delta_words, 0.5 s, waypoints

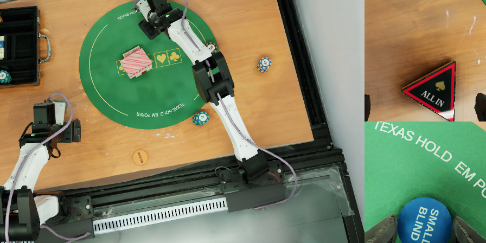R -114 1402 716, -39 85 36, 69 1 72, 46. L -382 1374 337, 1 91 41, 100 0 -3, 89. Camera 1417, 0 97 25, 100 0 0

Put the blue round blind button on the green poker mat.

R right 2 up 1 away 2 ccw 1 close 11 L right 2 down 15 cw 1
